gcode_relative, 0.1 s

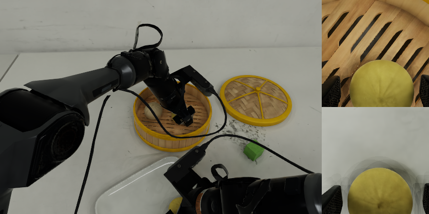R 194 4 33, 32 28 -91, 66 -75 0, 70. L 445 -12 52, 19 -37 -91, -88 -47 0, 69. Camera 14 47 526, 69 -1 -72, -2 -100 -1

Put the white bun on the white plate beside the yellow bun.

T1 G91 G1 X-1.8 Y-1.4 Z9.5
T2 G91 G1 X-1.0 Y1.9 Z9.6 A0.0 B0.0 C0.0 S70.1
